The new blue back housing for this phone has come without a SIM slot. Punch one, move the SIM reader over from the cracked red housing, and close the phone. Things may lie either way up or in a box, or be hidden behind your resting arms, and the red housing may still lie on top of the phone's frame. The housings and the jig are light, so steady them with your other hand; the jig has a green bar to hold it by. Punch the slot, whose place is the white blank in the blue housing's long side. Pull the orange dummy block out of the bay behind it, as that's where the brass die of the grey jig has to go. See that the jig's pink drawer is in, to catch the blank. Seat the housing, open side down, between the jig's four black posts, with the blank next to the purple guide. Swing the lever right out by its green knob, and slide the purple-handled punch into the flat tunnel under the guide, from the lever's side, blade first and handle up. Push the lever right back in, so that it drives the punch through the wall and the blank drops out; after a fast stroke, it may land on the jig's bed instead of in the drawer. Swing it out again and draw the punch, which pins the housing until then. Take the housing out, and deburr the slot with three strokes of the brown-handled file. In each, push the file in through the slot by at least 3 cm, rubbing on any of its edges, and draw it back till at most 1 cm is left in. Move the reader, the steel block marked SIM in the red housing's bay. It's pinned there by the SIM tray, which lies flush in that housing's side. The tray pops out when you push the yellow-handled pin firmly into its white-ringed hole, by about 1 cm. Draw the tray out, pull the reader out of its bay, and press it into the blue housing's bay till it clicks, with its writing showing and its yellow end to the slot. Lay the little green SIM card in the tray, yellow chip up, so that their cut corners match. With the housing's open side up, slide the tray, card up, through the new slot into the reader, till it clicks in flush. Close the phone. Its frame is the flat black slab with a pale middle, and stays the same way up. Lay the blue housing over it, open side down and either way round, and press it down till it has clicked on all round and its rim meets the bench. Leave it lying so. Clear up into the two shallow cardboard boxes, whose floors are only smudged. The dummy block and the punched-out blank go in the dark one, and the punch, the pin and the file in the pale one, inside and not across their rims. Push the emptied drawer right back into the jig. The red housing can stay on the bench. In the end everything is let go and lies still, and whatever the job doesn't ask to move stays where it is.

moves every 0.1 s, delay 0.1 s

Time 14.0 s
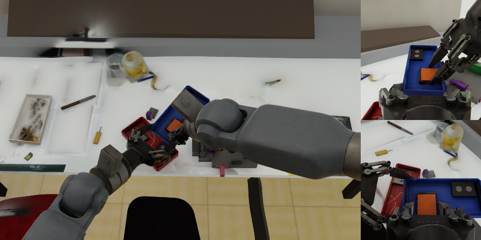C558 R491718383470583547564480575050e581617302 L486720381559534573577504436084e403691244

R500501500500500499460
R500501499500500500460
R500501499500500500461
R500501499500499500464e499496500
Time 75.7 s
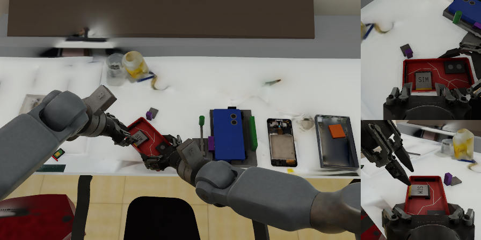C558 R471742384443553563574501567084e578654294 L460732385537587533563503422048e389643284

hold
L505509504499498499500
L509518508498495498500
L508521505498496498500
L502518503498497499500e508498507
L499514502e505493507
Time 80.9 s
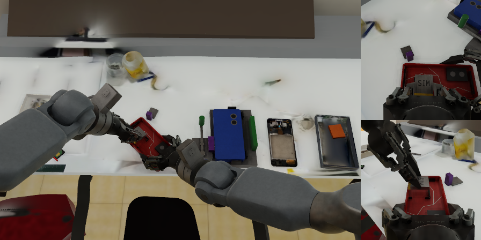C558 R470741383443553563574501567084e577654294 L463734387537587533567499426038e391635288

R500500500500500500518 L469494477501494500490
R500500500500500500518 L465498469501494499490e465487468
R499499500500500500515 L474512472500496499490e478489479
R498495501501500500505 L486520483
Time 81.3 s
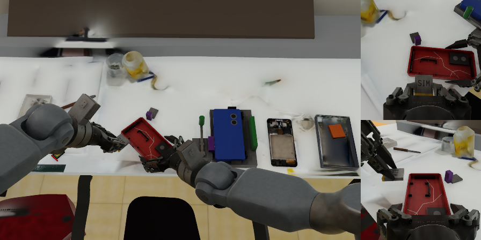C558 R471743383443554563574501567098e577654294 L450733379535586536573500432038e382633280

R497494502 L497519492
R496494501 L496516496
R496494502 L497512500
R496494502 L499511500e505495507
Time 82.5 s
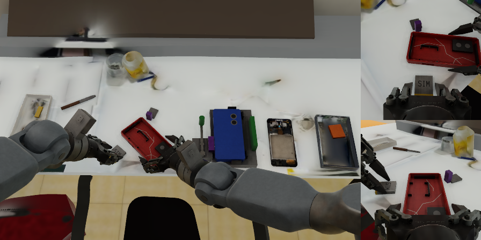C558 R471743383444554563575500567100e577654294 L448741376535586537573499432047e381632280

R497495501
R498496501
R499498501
R499498501
hold
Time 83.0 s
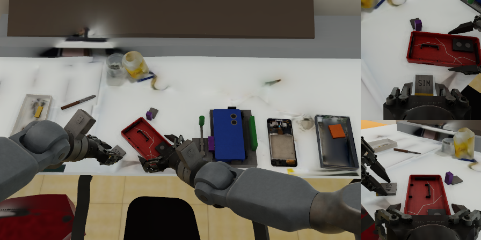C558 R471742383443553563574500567100e578653294 L448741376535586537573499432047e381632280

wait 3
R501485500
R503471499
R520460501499506501500
R536460500497511500500 Le502492504
R547463499495514500460 L501484500e498483502
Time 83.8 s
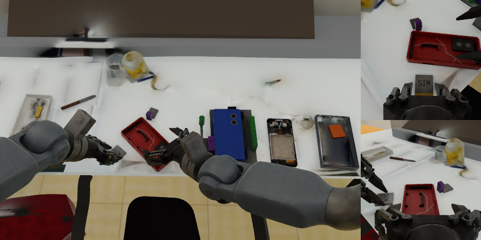C558 R477731384448554566578501562100e585648293 L448742375535586536573499432047e381631280

R550463500495515500460e538491481 L502467502
R556473500494516499460e535498478 L528466512504506496500
R559483500494517500463 L552478519507511492500
R562493500494518500475 L566485522508514490493
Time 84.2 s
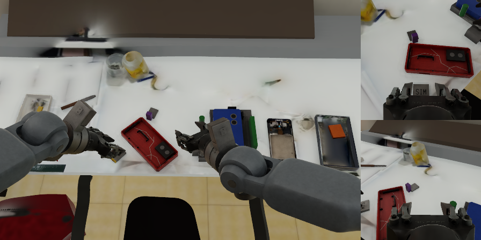C558 R500718385464560572591504542054e599644286 L455732378540584537570499428047e382627282

R564500501493519499486 L564487524508514490493
R564507501493519499500e517507481 L562488525507513490495
R564511502494519499500e515511481 L563488526507513490500
R559518501494517499500 L557489525507512491500
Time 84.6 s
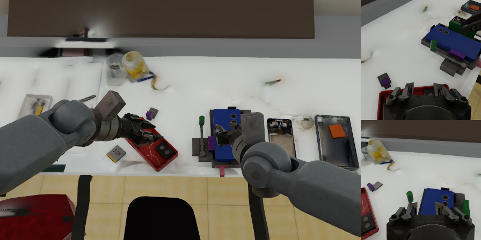C558 R526718385485567573599505515035e607644279 L483726386560572535553497415041e394631291

R553518502495515499500 L551490523507511492500e537523518
R540514502496512500500 L535492519505507494500e529520511
R529511501497509500500 L525495515503504495500
R514505501499504500500 L510498509502502498500
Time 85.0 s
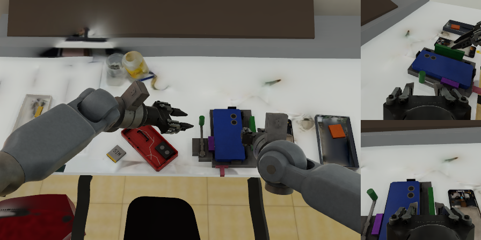C558 R545724386499571570600505496035e610645275 L503723392572563530539499408041e407638297

R506503500 L503499504
R502502499e500505497 L499499502
R502502499
R501502499
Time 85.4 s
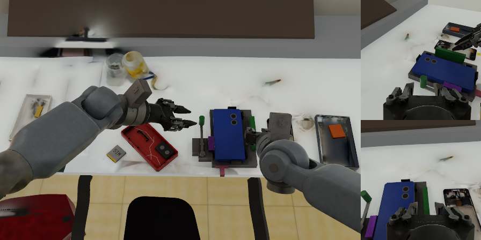C558 R547725386500571570600506494035e610646274 L504722394573561530538500408041e410639299

hold
R501501499
R501501499
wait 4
R500508510500498498500 L507507502
R500514521500496496500 L513514505
R501517521499497496500 L515517504
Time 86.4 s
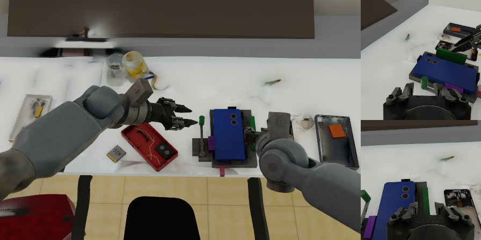C558 R546727388500572570600504496035e609647275 L506723395573561530538500408041e412640299

R503515516500498497500 L510516505
R502515511 L507512506
R502516507 L507511504
R501511503 L503506503
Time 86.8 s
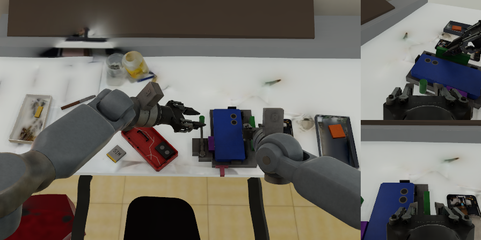C558 R547732394500572570600501499035e605649279 L512728396573561530538500408041e419643301

R501505501 L499504501
R500501501500500500466 L498502500500500500460
R500500500500500500466 L500502499500500500460
R500500500500500500477 L500502499500500500470
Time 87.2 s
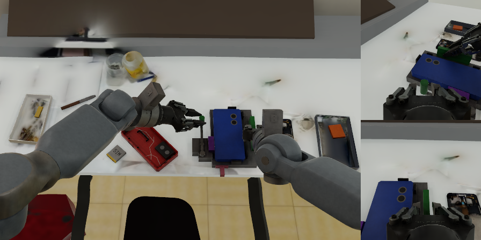C558 R547734395501572570600500499018e604649279 L512729397573561530538500408024e420644301

R499500500500500500489 L500501500500500500484
R499500500500500500489 L499501500500500501484
R499500500500500500489 L499502500500500501484
L499502500
L499501500
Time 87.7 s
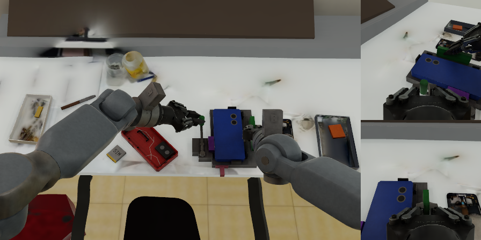C558 R547734395501572570600500499012e604649279 L512729397573561530538500408017e420644301

L499501500
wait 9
L487501498
L474501496
L466501490
L467501486
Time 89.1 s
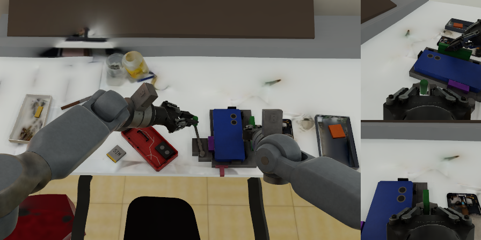C558 R547734395501572570600500499012e604649279 L505729396573562530538500408017e415643299

L469501480
L472501476
L476501472e464500479
L480501469e465501477
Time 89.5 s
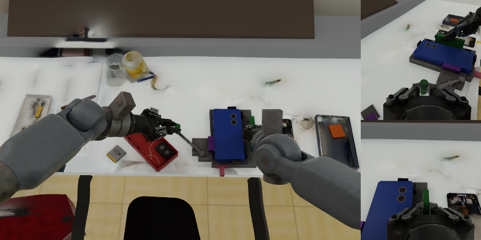C558 R547734395501572570600500499012e604649279 L493729388573562530538501408017e402641294

L486501466
L490501463
L495501467
L499501472
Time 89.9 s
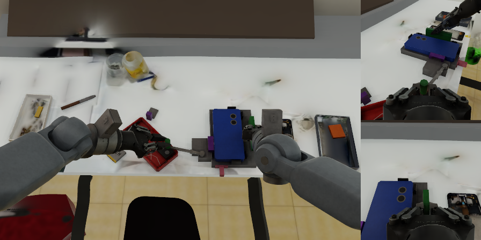C558 R547734395501572570600500499012e604649279 L487729376573562531538501408017e390640286

L500501484
L501501493
L500501498499500499524
L500501498499500499524
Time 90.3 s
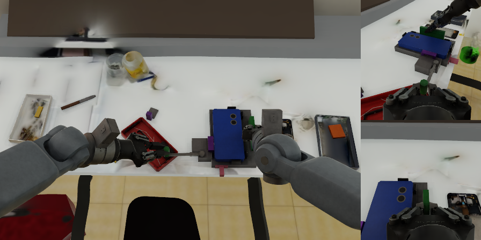C558 R547734395501572570600500499012e604649279 L486730371573562530538501408019e386639283

L501501499500500499520
L501498500500500499506
hold
hold
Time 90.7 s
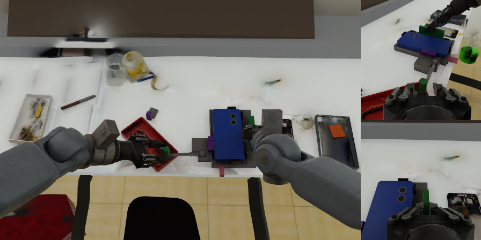C558 R547734395501572570600500499012e604649279 L486730371573562530538500408039e386639282

L501498501
L501498501
hold
L501498500
L501498500
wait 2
L496486500
L492473499500499500500
L483472521500485500500
L479480539499473499500
L477494543497469502493
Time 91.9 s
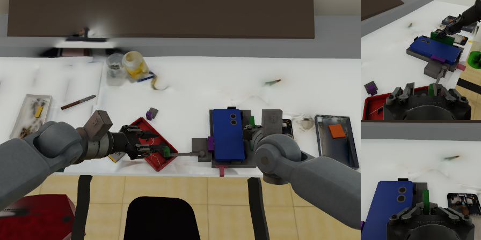C558 R547734395501572570600500499012e604649279 L481722377568562540552499414039e383637280

L476503545496467505493e509517504
L482514539496472507495e519522511
L487524532496476507500
L487524524497482506500
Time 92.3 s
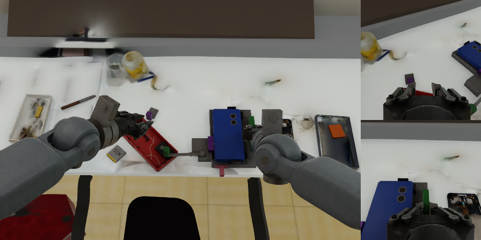C558 R547734395501572570600500499012e604649279 L471724395540568561583501445033e386642282

L491519517498488505500
L493510509499494503500
L499504503
L498501501
